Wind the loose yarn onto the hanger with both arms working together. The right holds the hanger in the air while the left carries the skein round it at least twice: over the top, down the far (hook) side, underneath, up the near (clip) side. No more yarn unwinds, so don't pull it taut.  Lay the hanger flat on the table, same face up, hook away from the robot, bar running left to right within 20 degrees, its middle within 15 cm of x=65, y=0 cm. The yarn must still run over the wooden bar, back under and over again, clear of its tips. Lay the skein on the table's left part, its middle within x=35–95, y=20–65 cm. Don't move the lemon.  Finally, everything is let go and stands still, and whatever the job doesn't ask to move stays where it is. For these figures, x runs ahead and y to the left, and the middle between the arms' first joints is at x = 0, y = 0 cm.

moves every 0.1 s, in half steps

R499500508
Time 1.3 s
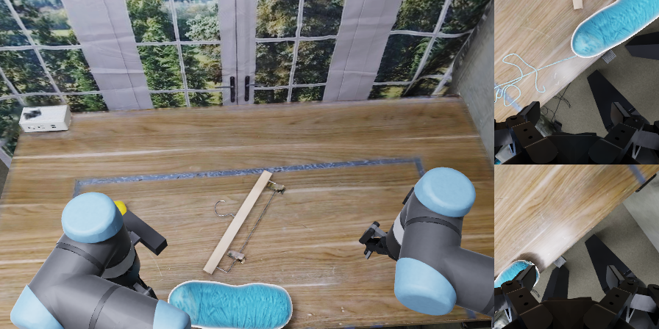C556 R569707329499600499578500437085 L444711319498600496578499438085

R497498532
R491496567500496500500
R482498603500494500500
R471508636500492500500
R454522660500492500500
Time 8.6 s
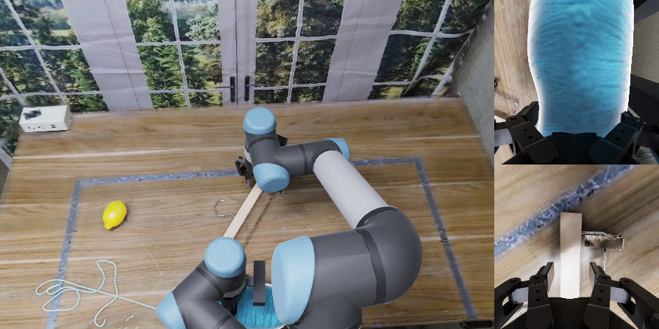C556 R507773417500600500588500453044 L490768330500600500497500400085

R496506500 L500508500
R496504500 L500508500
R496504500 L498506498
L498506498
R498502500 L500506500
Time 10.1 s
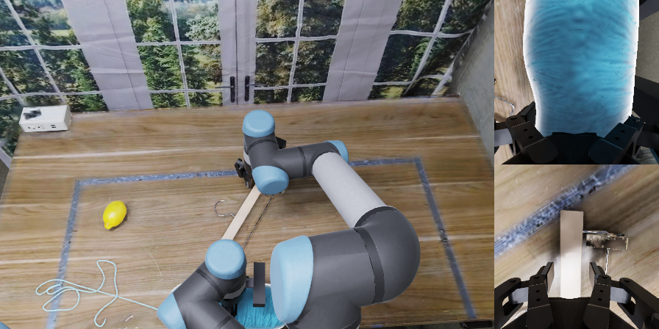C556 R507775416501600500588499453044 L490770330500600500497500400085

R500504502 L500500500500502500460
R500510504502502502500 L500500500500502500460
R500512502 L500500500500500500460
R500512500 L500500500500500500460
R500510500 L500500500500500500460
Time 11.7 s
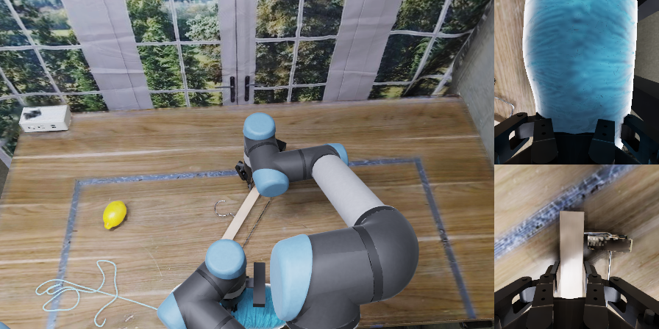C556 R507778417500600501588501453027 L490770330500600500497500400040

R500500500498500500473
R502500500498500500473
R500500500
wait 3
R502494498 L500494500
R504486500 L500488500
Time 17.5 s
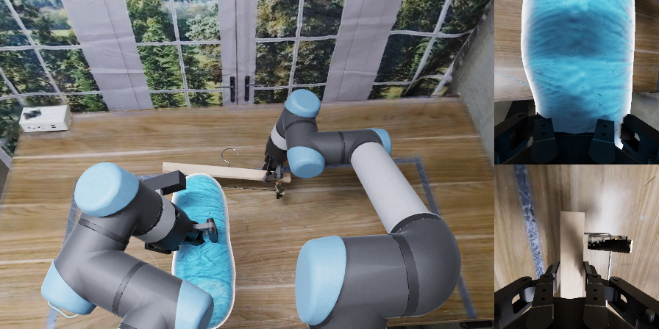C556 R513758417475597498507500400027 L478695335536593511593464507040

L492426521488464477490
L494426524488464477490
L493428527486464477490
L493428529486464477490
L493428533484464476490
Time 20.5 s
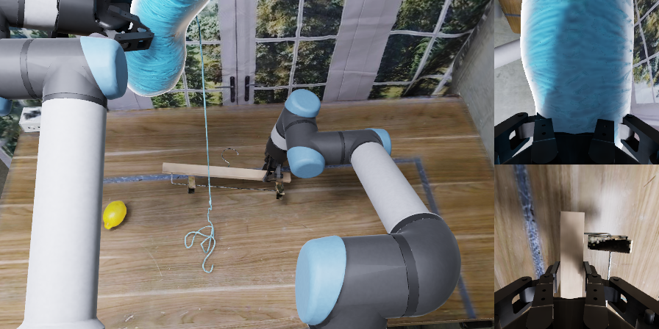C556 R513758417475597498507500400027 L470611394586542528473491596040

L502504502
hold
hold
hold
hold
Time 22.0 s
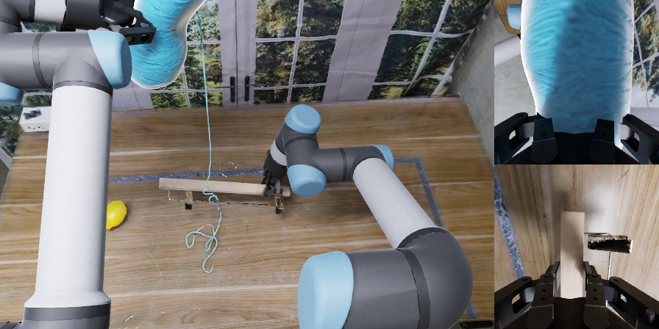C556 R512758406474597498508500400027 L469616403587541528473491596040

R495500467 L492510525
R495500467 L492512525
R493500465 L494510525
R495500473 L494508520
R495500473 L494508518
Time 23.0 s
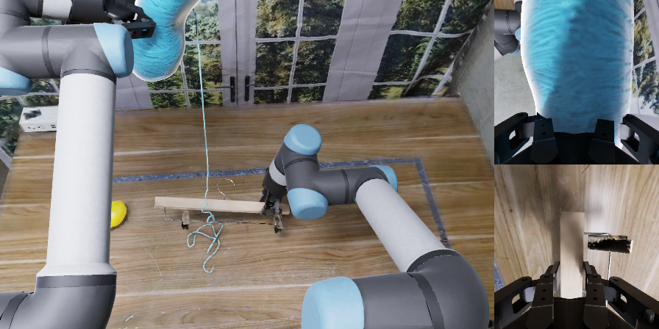C556 R510758391474597498508500400027 L467622414587541528473491596040

R497500474 L492510517
R497498474 L494512520
R497500472 L492514517
R497500468 L492518523
R497500466 L492518521
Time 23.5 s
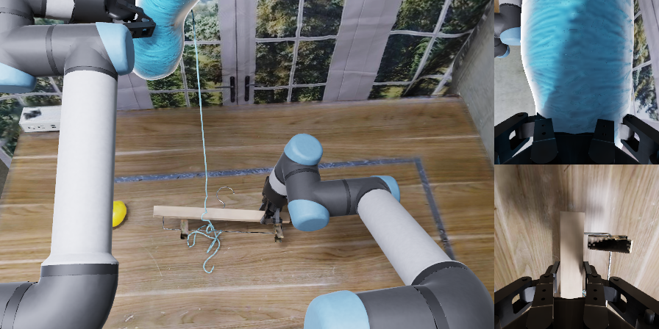C556 R510758385474597498508500400027 L466626419587541528473491596040

R497498466 L492518523
R497498466 L492518523
R497498474 L492512519
R497500474 L494514518
R499500472 L492518517
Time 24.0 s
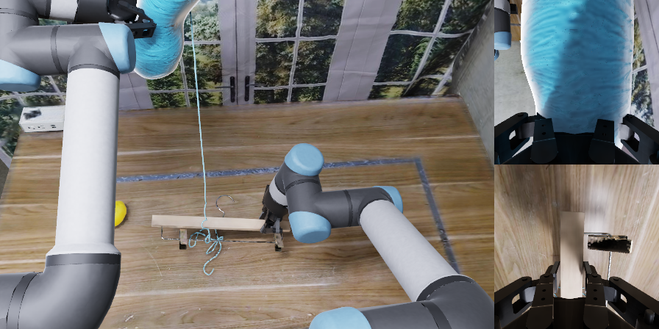C556 R510757378474597498508500400027 L465630423587541528473491596040

R499500468 L492524519
R499498468 L490524519
R499498468 L492524521
R501500466 L490524521
R501500474 L492518517
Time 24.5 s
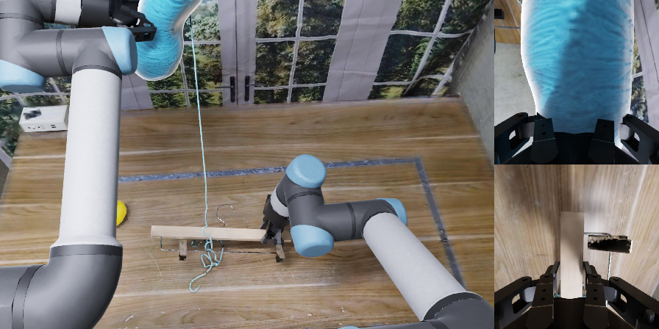C556 R511757371474597498508500400027 L463636428587541528473491596040

R500500478 L493518513
R500500478 L492520515
R501500474 L490526517
R501500472 L490528517
R501500474 L490526515
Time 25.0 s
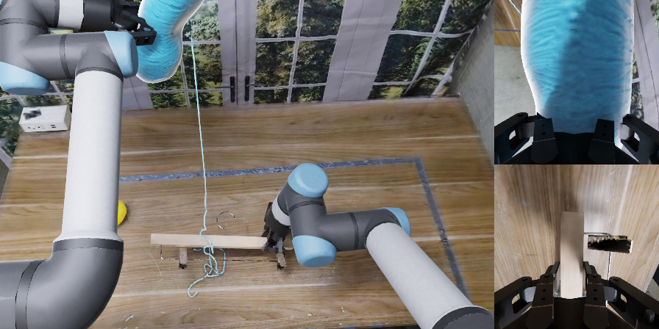C556 R511757365474597498508500400027 L462641431587541528473491596040

R501500472 L490528517
R500500480 L493522513
R500502482 L493524513
R500502484 L493526511
R500504480 L491532513
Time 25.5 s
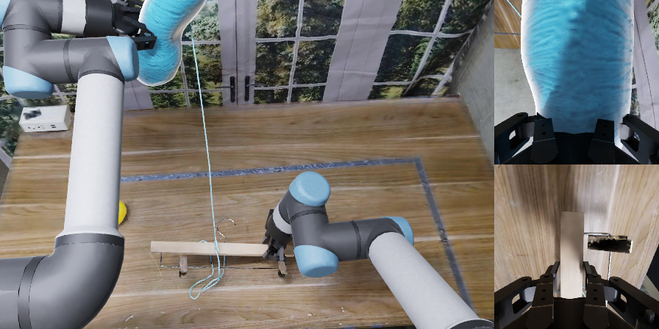C556 R512757361474597498508500400027 L461647434587541528473491596040

R500502482 L491532511
R502504482 L489532513
R502502482 L491532513
R502502484 L491524511
R501502488 L493526507
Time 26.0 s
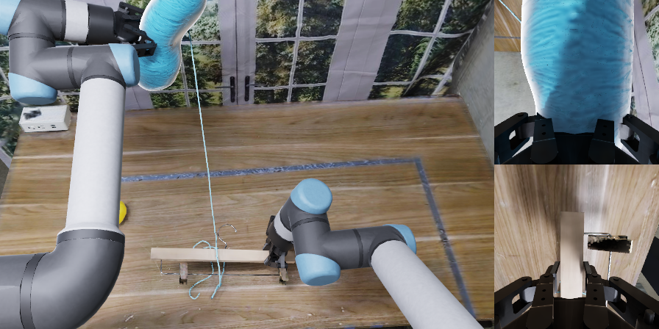C556 R512757357474597498508500400027 L460653436587541528473491596040

R501502492 L491528505
R501504492 L491534507
R501504492 L489532507
R501504492 L489534507
R503502492 L489534505
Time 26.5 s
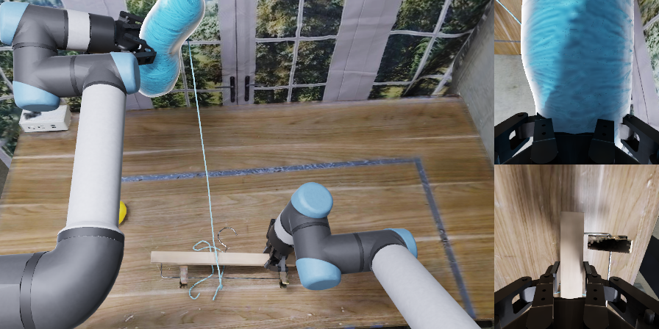C556 R512758355474597498508500400027 L458659438587541528473491596040

R503502494 L491526505
R502500496 L492526501
R500498500 L492528499
R502496502 L492534497
R502496502 L492530495
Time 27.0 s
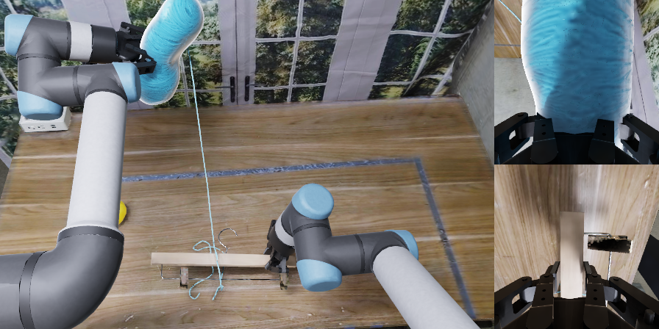C556 R513758354474597498508500400027 L457667438587541528473491596040

R502496504 L493528493
R502496504 L491526493
R502496504 L492516495
R501492506 L493514489
R501486510 L495516485
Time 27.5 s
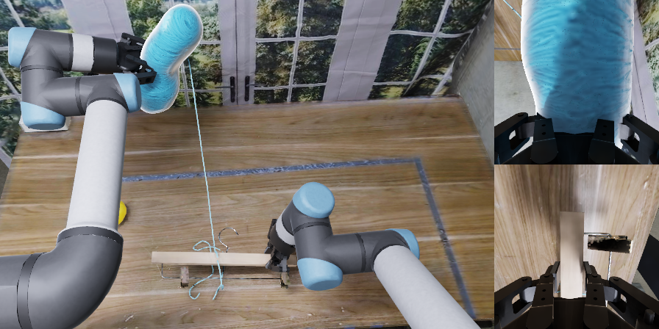C556 R513757355474597498508500400027 L456674437587541528473491596040

R501482514 L494522481
R501482514 L494520481
R501482514 L494520481
R503482514 L494520481
R501486512 L495514485
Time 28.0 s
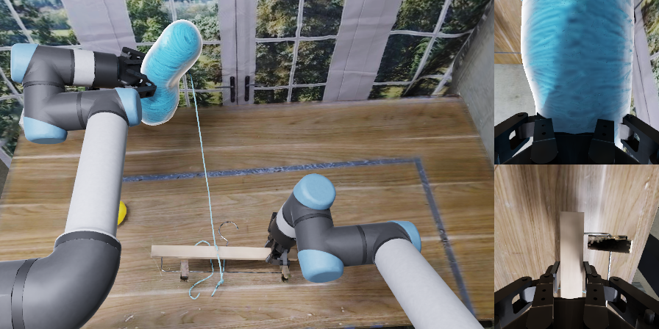C556 R513753357474597498508500400027 L455680433587541528473491596040

R501482512 L496510482
R501478514 L496510478
R500472518 L497514472
R500474518 L497514474
R500472518 L497514474
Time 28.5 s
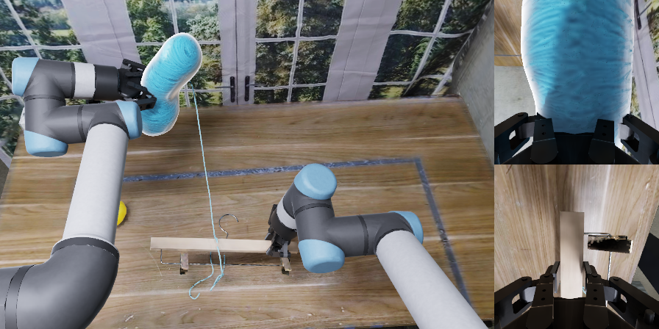C556 R513749360474597498508500400027 L455685429587541528473491596040

R502472518 L497514474
R501478514 L496510478
R501478514 L498508478
R500474516 L496508478
R500468518 L499510472
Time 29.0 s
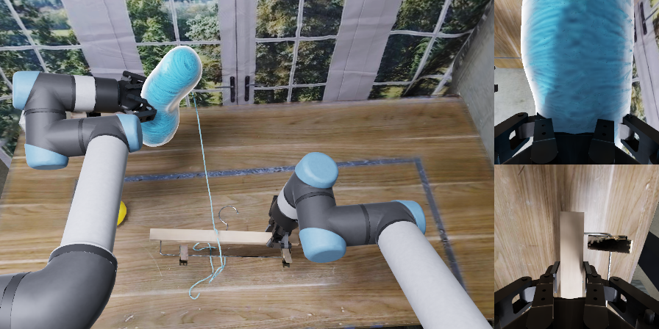C556 R513743363474597498508500400027 L455689424587541528473491596040

R502468518 L497510472
R502470518 L499512472
R502468518 L497512472
R501476514 L498508478
R501476514 L498506478
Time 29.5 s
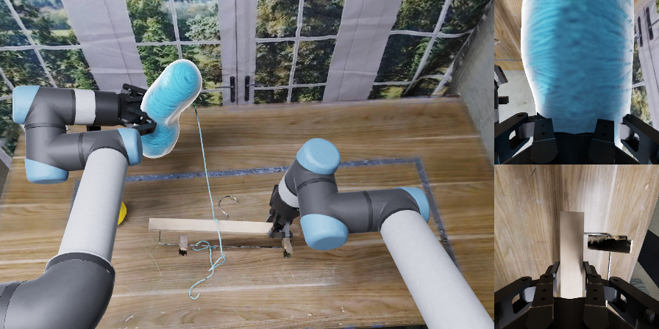C556 R514737366474597498508500400027 L455693418587541528473491596040

R500474516 L498508478
R502468518 L497510472
R502470516 L497510472
R502472516 L497510472
R500470516 L499510474
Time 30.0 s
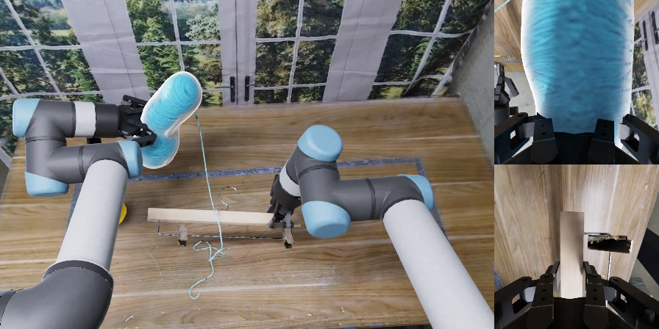C556 R514730370474597498508500400027 L455697413587541528473491596040

R501476514 L498506480
R503478512 L498508480
R503478512 L496510478
R503472514 L495514473
R503470514 L494512475
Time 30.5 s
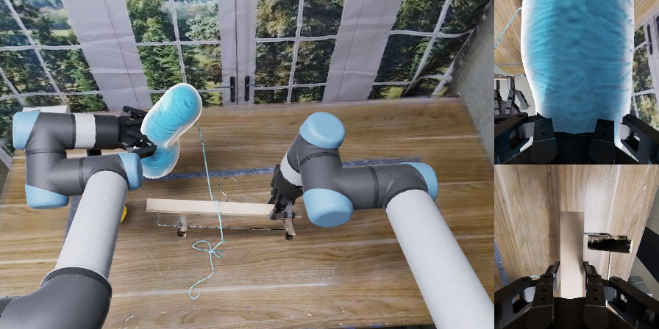C556 R514724372474597498508500400027 L454701408587541528473491596040

R505470515 L494512475
R505470515 L496512476
R503478512 L496508480
R503478508 L496510482
R505478507 L494514481
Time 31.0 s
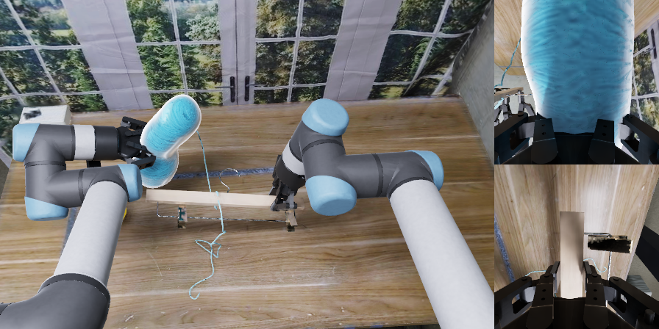C556 R515717374474597498508500400027 L454705403587541528473491596040

R507472507 L492520477
R507470509 L490520477
R505466509 L490520479
R505466509 L492518479
R506474505 L493512485
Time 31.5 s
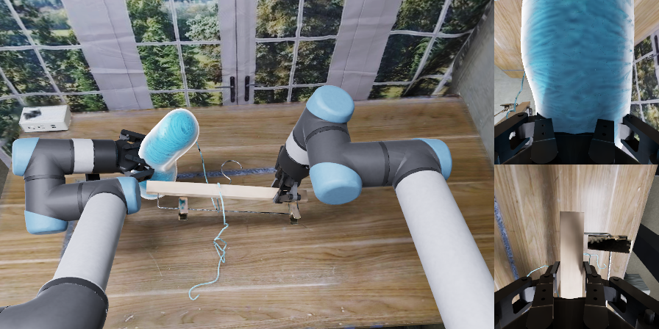C556 R516711375474597498508500400027 L453710399587541528473491596040

R506478503 L493514485
R508476501 L489516487
R508472501 L487524485
R510470499 L487524487
R510472499 L489526485
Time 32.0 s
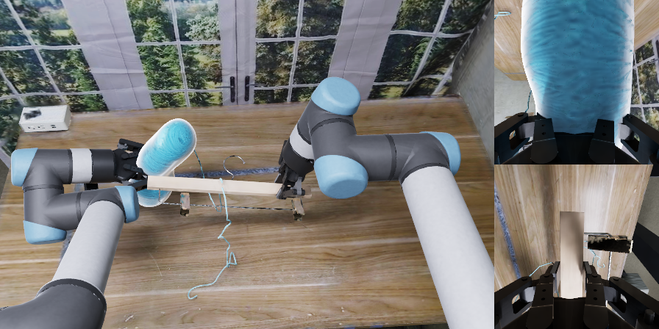C556 R518706375474597498508500400027 L451715396587541528473491596040

R510470499 L487528485
R508478501 L489522489
R506480505 L489522487
R507482507 L492520483
R507480509 L490524477
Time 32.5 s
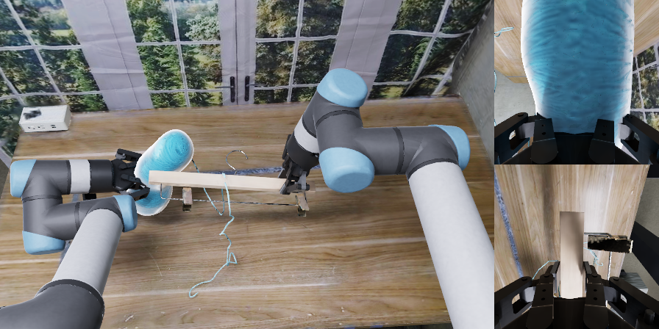C556 R520701375474597498508500400027 L449721392587541528473491596040

R509482507 L488522477
R507482509 L488520477
R509484509 L488518477
R505488507 L492512483
R505494513 L494506479
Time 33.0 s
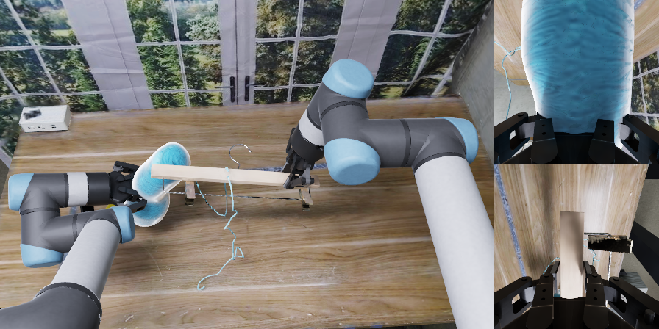C556 R521697376474597498508500400027 L447726388587541528473491596040

R502496518 L496502476
R504496524 L497504468
R502496522 L497504468
R502496522 L497502466
R502496522 L495502465
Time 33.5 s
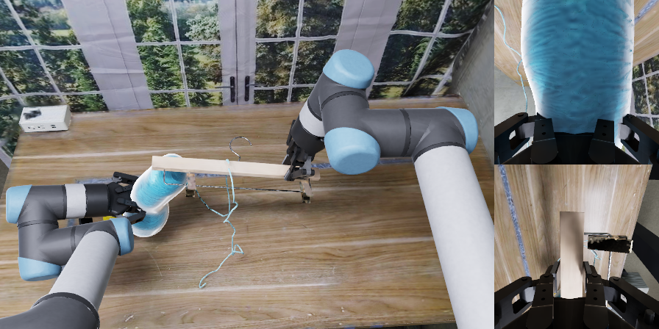C556 R521695380474597498508501400027 L447728381587541528473491596040

R502500518 L496500476
R502502520 L498498476
R500504522 L501496472
R499504528 L501496466
R497504528 L501494466
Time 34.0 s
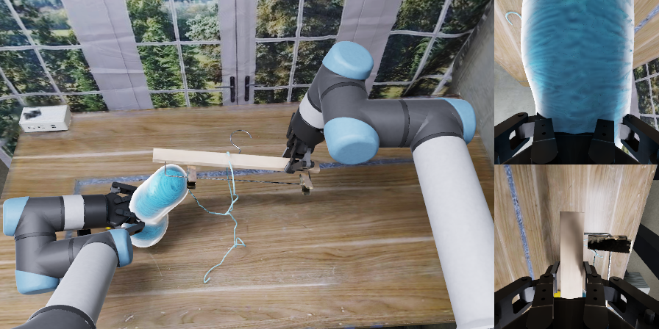C556 R522695385474597499508501400027 L447728374587541528473491596040

R497504528 L501494468
R497504528 L501494466
R498506522 L501496474
R496508522 L501490474
R494512522 L502486474
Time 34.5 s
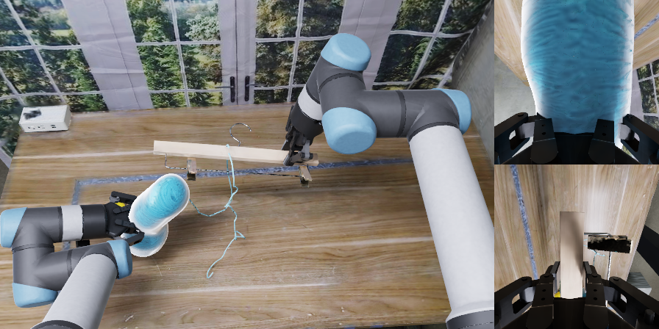C556 R521695389474597498508500400027 L447728368587541528473491596040

R493514527 L505484468
R493514527 L507484469
R491514527 L507484469
R491514527 L507484469
R492512521 L504488476
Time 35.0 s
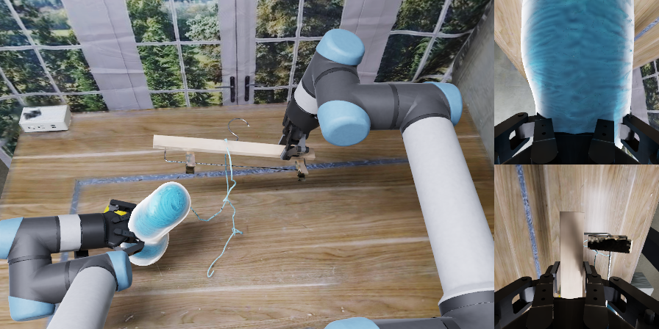C556 R520697394474597498508500400027 L449725362587541528473491596040

R494516518 L506482482
R492522515 L506476484
R490526517 L508470483
R490528517 L508470483
R490530515 L510470483
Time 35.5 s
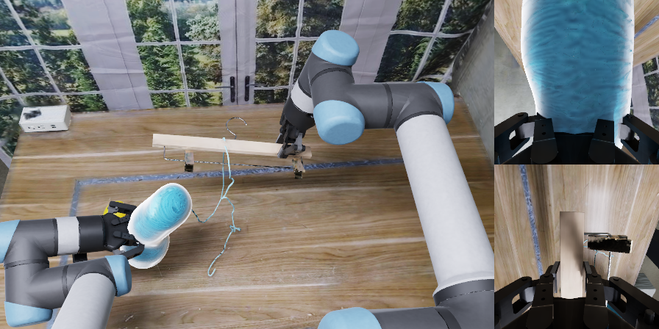C556 R519700398474597499508501400027 L450720358587541528473491596040

R490530515 L510470483
R491524511 L507478487
R493526509 L505476490
R493528505 L507474493
R491534505 L507466493
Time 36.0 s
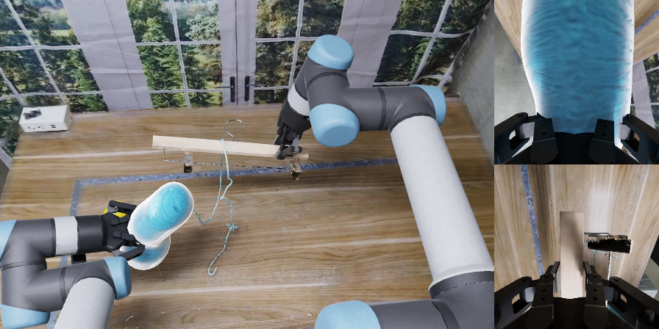C556 R518705400474597499508501400027 L452714355587541528473491596040

R491534505 L509466493
R491534507 L507464495
R491534507 L509464495
R491530505 L504470496
R492530501 L506470497
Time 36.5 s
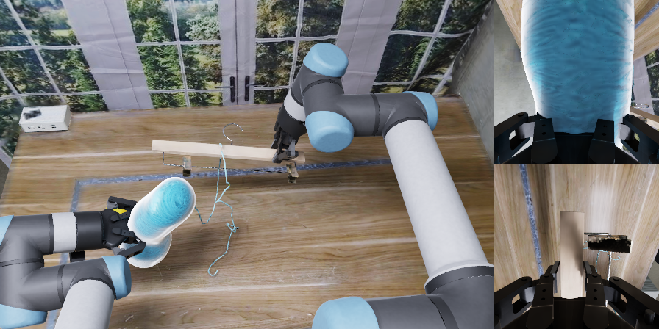C556 R516710401474597499508501400027 L454708354587541528473491596040

R492532501 L506468499
R492534501 L508462501
R492536501 L506464501
R492534501 L506464501
R492536501 L506462499
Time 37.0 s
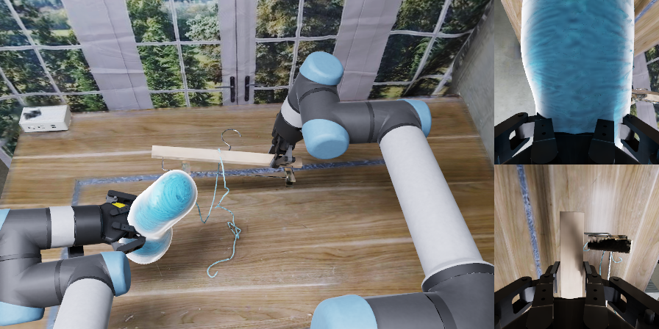C556 R515715401474597499508501400027 L455701354587541528473491596040

R492530501 L506468501
R492530497 L506470503
R492530497 L506470505
R492536497 L506462505
R492536497 L506462503
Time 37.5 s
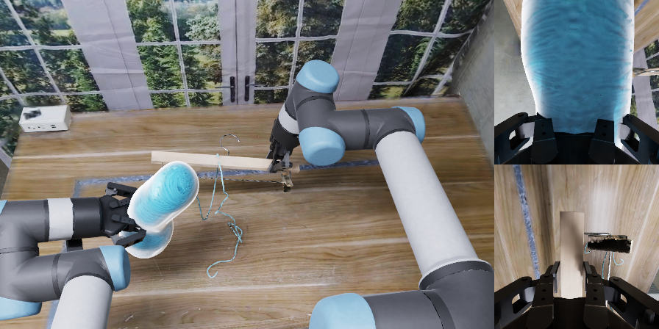C556 R514720401474597499508501400027 L456695354587541528473491596040

R492536497 L508462503
R492534495 L508464503
R492528497 L506470505
R493528493 L503470506
R493530493 L505470511
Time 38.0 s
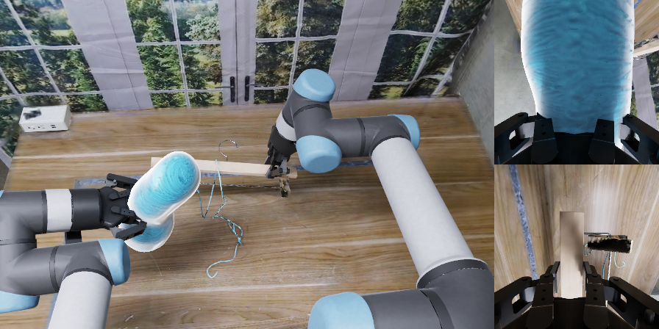C556 R513726400474597499508501400027 L458688356587541528473491596040

R493534489 L507466513
R493530489 L507466513
R493530489 L505466513
R491530489 L505466515
R493524491 L505474511
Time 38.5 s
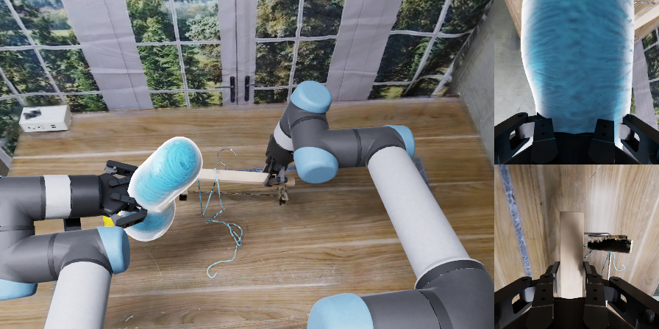C556 R512731397474597498508500400027 L459681359587541528473491596040

R493520487 L504478517
R496518483 L502480520
R496518478 L501478528
R496518478 L503478526
R494516477 L503480528
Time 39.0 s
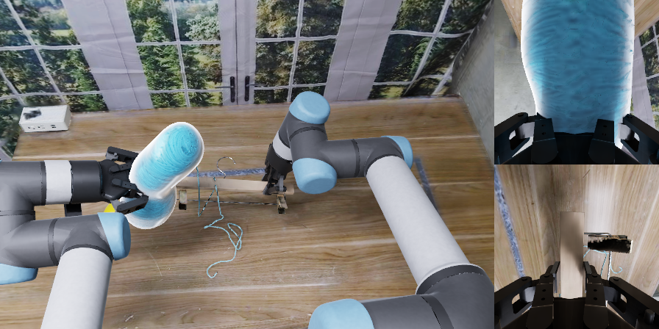C556 R512735394474597498508500400027 L460677363587541528473491596040

R494516479 L503478526
R496512483 L502484520
R498508482 L500488522
R498504478 L499494528
R499504474 L499494534
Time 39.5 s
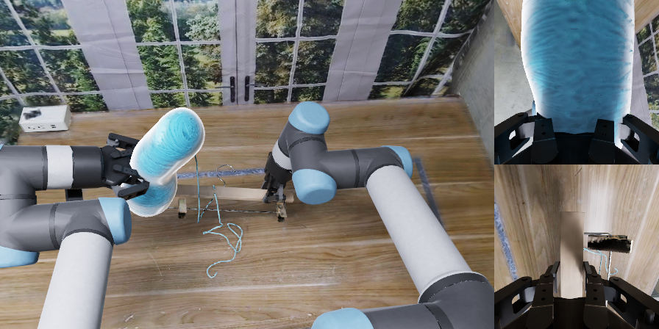C556 R511737389474597498508500400027 L460674369587541528473491596040

R499504474 L499494534
R499504474 L499494534
R497504474 L499494534
R498502480 L499494526
R498498480 L498500524
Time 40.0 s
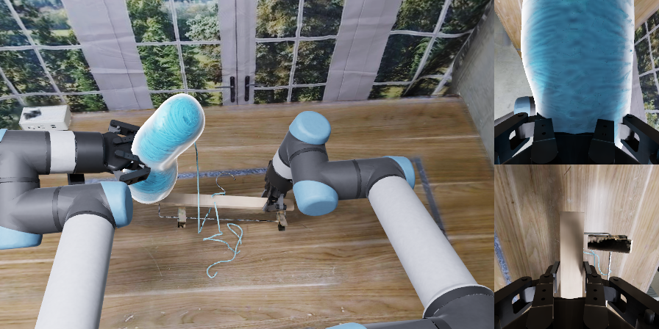C556 R511738384474597498508500400027 L460673376587541528473491596040

R500494478 L496504526
R502494474 L495508532
R502494474 L495508534
R502492476 L495508532
R502492476 L493508531
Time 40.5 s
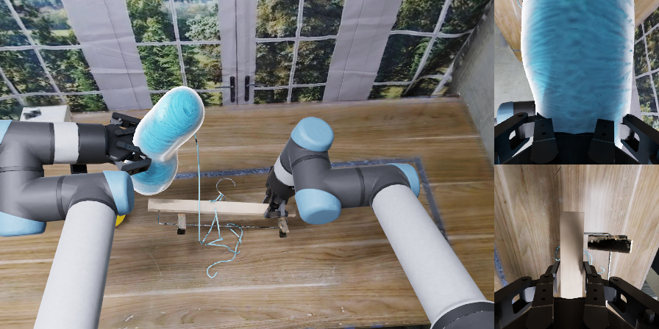C556 R512736378474597498508500400027 L459676383587541528473491596040

R502494480 L494504524
R504492482 L494510522
R504486484 L494516520
R506482482 L492522523
R506482482 L490522523
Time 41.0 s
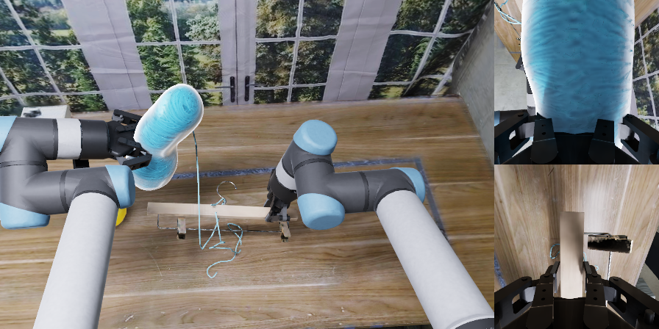C556 R513733374474597498508500400027 L458679388587541528473491596040

R506482482 L490520521
R506482484 L492520521
R505488488 L494514518
R505486490 L493518513
R505482492 L491522509
